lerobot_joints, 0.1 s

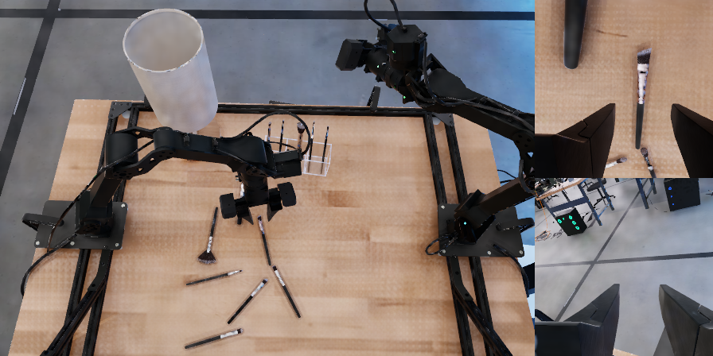R joints -45 85 68 -4 15 30, 359 -159 301, 83 46 -32, 33 -86 -38, 25. L joints 12 121 90 -57 20 -92, 16 51 48, -33 -9 -94, 22 -97 1, 37. Camera -326 35 1025, 42 0 -91, 2 -100 1
{"right_j1.pos": -44.9, "right_j2.pos": 84.6, "right_j3.pos": 68.2, "right_j4.pos": -3.5, "right_j5.pos": 15.3, "right_j6.pos": 29.6, "right_grip.pos": 31, "left_j1.pos": 11.7, "left_j2.pos": 120.8, "left_j3.pos": 89.5, "left_j4.pos": -56.6, "left_j5.pos": 20.2, "left_j6.pos": -92.1, "left_grip.pos": 46}

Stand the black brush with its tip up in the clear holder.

{"right_j1.pos": -44.9, "right_j2.pos": 84.6, "right_j3.pos": 68.2, "right_j4.pos": -3.5, "right_j5.pos": 15.3, "right_j6.pos": 29.6, "right_grip.pos": 32, "left_j1.pos": 11.4, "left_j2.pos": 121.7, "left_j3.pos": 88.3, "left_j4.pos": -54.5, "left_j5.pos": 20.5, "left_j6.pos": -92.8, "left_grip.pos": 32}
